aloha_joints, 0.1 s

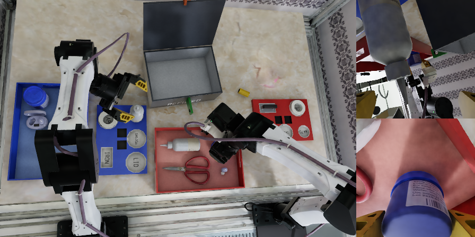R joints 41 105 73 -63 0 -5, 228 -105 56, -6 -7 -100, 73 -69 0, 55. L joints 3 125 103 -90 53 -42, 356 174 137, -22 -79 -57, 85 -45 29, 76. Camera 153 202 860, 20 -19 -96, -5 -98 19
[0.054, 2.181, 1.804, -1.579, 0.922, -0.728, 0.82, 0.721, 1.824, 1.269, -1.105, -0.003, -0.092, 0.60]

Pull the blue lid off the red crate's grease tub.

[0.046, 2.113, 1.742, -1.643, 1.044, -0.513, 0.83, 0.723, 1.771, 1.398, -1.272, 0.003, -0.090, 0.16]
